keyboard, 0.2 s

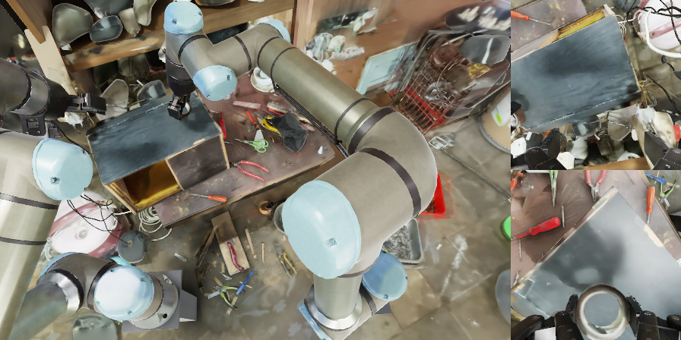R -223 671 565, -25 97 6, -25 0 -97, 53. L -403 534 446, -3 87 49, -100 1 -7, 88. Camera 954, -1 88 48, 100 2 0

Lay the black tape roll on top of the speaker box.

R> f10 x40
